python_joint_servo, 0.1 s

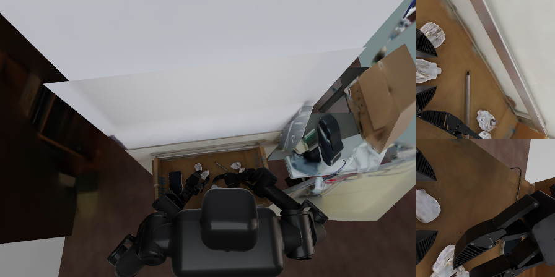R joints -4 -36 44 -109 11 13 62, 226 10 27, -20 74 -65, 97 26 -1, 65. L joints 26 37 -25 -135 18 42 7, 297 77 55, 61 -45 -65, -59 -81 0, 40. Camera 56 46 1313, 34 0 -94, -3 -100 -1
right.servo_j([-0.062, -0.620, 0.761, -1.894, 0.186, 0.224, 1.079])
right.gripper.move(0.065)
left.servo_j([0.454, 0.639, -0.429, -2.362, 0.320, 0.725, 0.118])
left.gripper.move(0.040)

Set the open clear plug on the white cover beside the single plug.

right.servo_j([-0.064, -0.604, 0.772, -1.849, 0.196, 0.194, 1.065])
right.gripper.move(0.064)
left.servo_j([0.437, 0.627, -0.447, -2.319, 0.307, 0.699, 0.111])
